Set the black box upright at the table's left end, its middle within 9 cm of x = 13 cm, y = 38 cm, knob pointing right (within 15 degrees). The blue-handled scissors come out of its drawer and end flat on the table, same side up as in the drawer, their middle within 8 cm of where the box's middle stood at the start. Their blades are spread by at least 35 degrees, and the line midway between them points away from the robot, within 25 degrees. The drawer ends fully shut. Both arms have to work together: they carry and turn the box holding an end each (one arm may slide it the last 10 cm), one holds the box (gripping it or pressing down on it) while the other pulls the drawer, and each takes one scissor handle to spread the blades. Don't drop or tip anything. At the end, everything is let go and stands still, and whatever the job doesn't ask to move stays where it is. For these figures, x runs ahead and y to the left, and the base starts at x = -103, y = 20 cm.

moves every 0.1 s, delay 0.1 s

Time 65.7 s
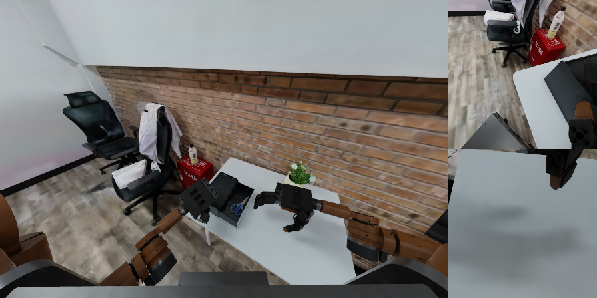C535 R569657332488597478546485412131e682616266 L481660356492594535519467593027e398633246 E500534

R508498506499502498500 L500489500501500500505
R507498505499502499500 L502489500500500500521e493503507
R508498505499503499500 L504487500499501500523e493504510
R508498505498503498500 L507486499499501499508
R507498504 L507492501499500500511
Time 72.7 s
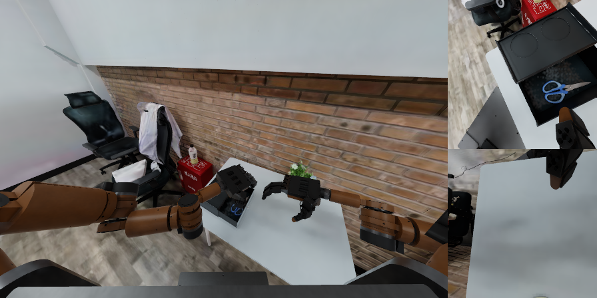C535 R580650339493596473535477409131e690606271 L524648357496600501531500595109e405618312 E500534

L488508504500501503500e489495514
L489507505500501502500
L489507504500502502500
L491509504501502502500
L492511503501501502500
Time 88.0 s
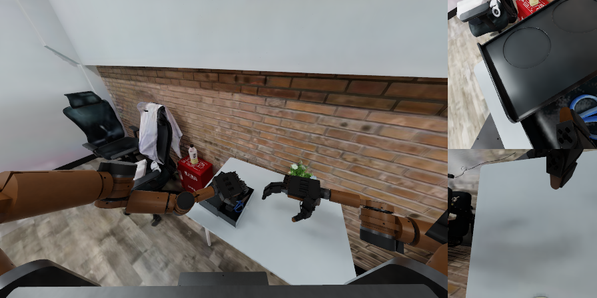C535 R580650339493596473535477409131e690606271 L516667364488599504539501592106e398606328 E500534

L500505500
L500505500
L500504500
L500504500
L500504500
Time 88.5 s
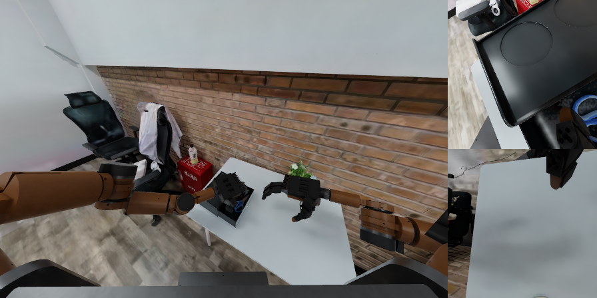C535 R580650339493596473535477409131e690606271 L516670364488599504539501592106e398607327 E500534

L500503500
L500503500
L500502500
L500502501
L500502500
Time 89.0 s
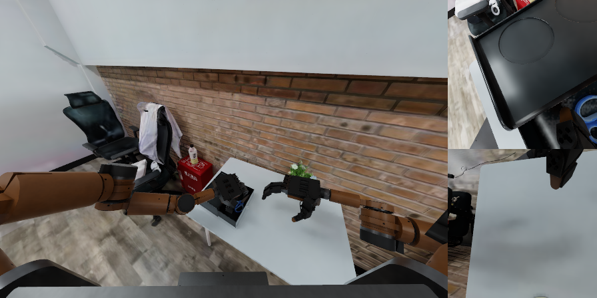C535 R580650339493596473535477409131e690606271 L516671364488599504539501592106e399607326 E500534

L500502500
L500502500
L500503500
L500503500
L500502500
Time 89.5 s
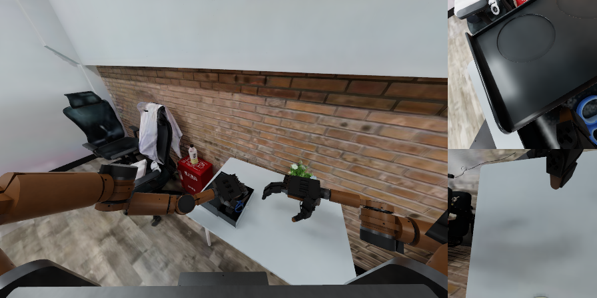C535 R580650339493596473535477409131e690606271 L516673364488599504539501592106e399608326 E500534

L501502500
L501503500
L500502500
hold
hold
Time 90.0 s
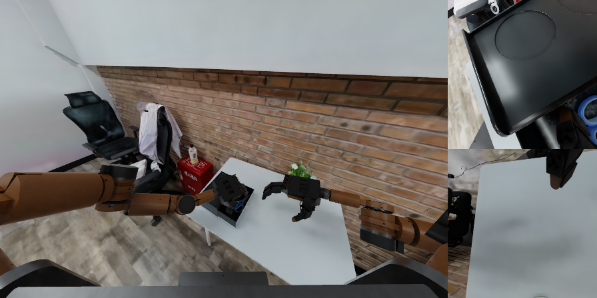C535 R580650339493596473535477409131e690606271 L516673364488599504539501592106e399608326 E500534

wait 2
L499500501500501500500
L498501501500502499500
L497501502500503499500
L498501502
L499501502502502499489
L499501500501503498489
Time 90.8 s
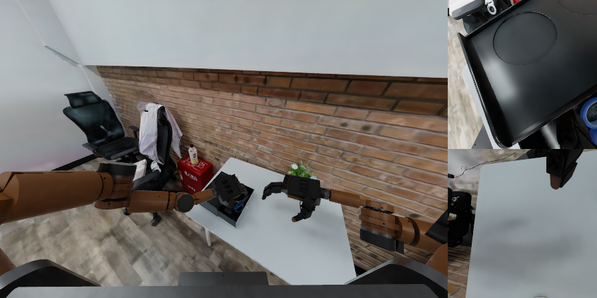C535 R580650339493596473535477409131e690606271 L516674364491599504542500591095e398606328 E500534

L498501501502504499493
L499501501502504499492
L499502501502504499493
L500502501502503499494
L500502500502503499492
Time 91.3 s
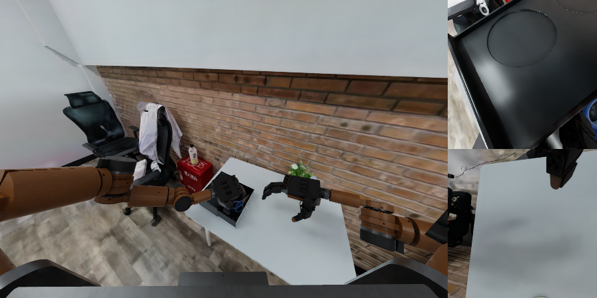C535 R580650339493596473535477409131e690606271 L515674365494600507548496588079e397602331 E500534

L500502499502503499493
L500502500502502499492
L500501500501501499493
L500501500500501500493
L500501501500501500495
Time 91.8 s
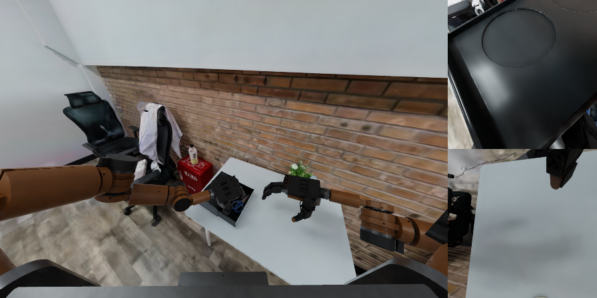C535 R580650339493596473535477409131e690606271 L516675364496599510550494586059e398600332 E500534

L500501501500500500494
L500501500500500500495
hold
hold
hold
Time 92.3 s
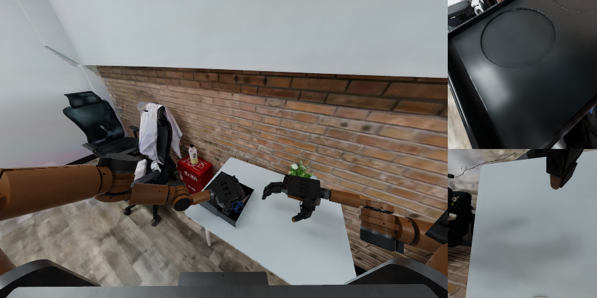C535 R580650339493596473535477409131e690606271 L516675364496599510551493586053e398600332 E500534

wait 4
L500500500
L500500500500500500494
L500500500500500500494
L500499500
hold
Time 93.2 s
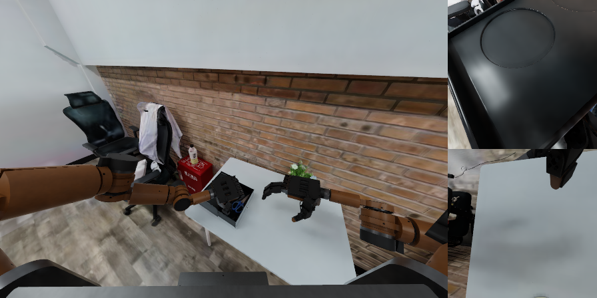C535 R580650339493596473535477409131e690606271 L516675364496599510551493586046e398600332 E500534

hold
hold
L500499500
L500498500
L500496500
L500494500
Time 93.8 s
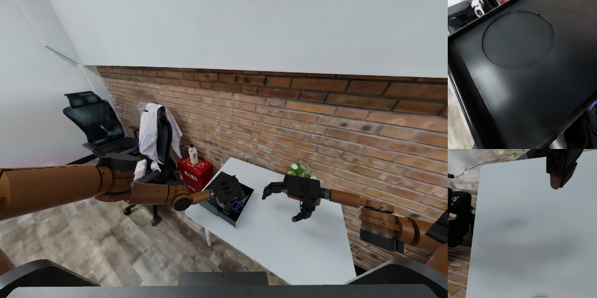C535 R580650339493596473535477409131e690606271 L516674364496599510551493586046e398600332 E500534

L500493500
L500492500
L500495500
hold
hold
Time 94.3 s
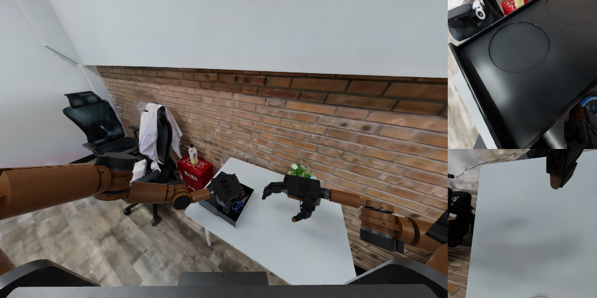C535 R580650339493596473535477409131e690606271 L516671364496599510551493586046e396601332 E500534

hold
L500499498499495502527
L500498496498491503527
L501499492495490501529
L501499493495490501520
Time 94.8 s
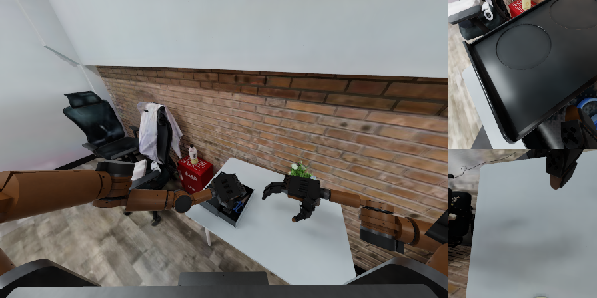C535 R580650339493596473535477409131e690606271 L515670364491599509542495591087e396607327 E500534

L502500494495491501520
L502501495497492502513
L502503497498495501507
L502505497
L500506500500499501500
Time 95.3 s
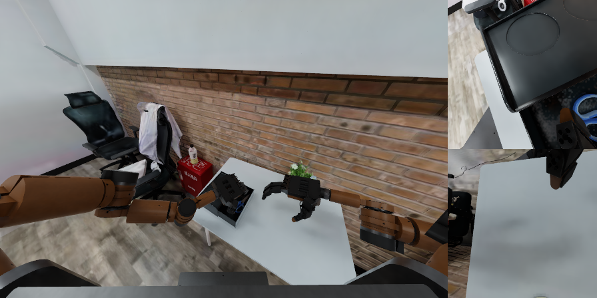C535 R580650339493596473535477409131e690606271 L516671363488599503531501595110e400612322 E500534

L500503500
L501503499
L500504499
L500504500
L500504500
